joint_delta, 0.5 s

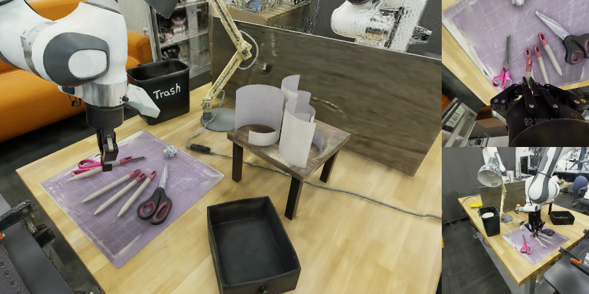R joints 3 26 13 -142 5 156 -149, 384 146 62, -21 7 -97, -36 -93 1, 12. Camera 190 -381 486, 61 51 -61, 64 -77 -1

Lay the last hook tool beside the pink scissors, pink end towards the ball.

R500591504554429518502488
